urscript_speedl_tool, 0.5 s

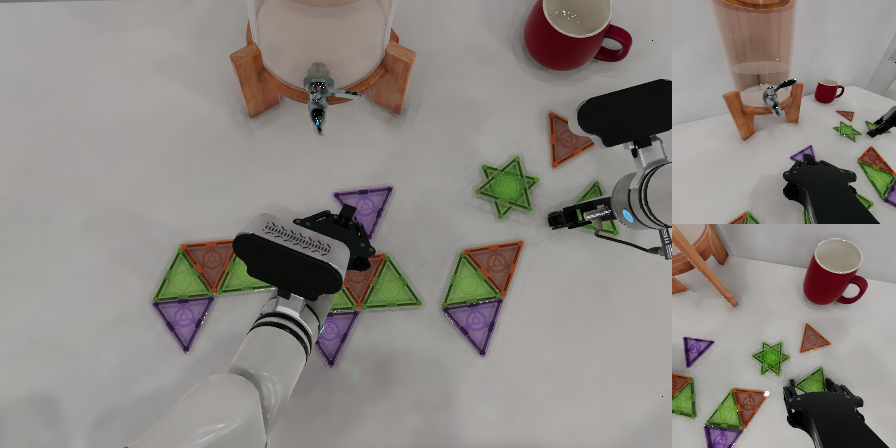R 285 913 261, -6 98 21, 96 0 28, 62. L 12 875 245, 30 61 73, 93 0 -37, 0. Camera 928, 0 97 26, 100 0 0

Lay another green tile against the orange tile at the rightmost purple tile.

speedl(in_tool([0.002, -0.001, -0.014, 0.00, 0.00, 0.00]), a=5) # right
rq_move(39) # right
speedl(in_tool([0.000, 0.000, 0.000, 0.00, 0.00, 0.00]), a=5) # left
rq_move(255) # left
